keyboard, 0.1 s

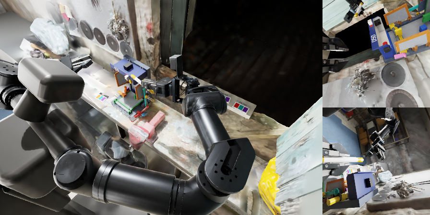R -66 501 545, -86 23 46, 51 30 81, 13. L -348 495 705, 94 -17 31, -35 -34 88, 18. Camera 824, 0 77 64, 100 0 0

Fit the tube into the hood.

R> a3 r17 w17 q1 j8 x13
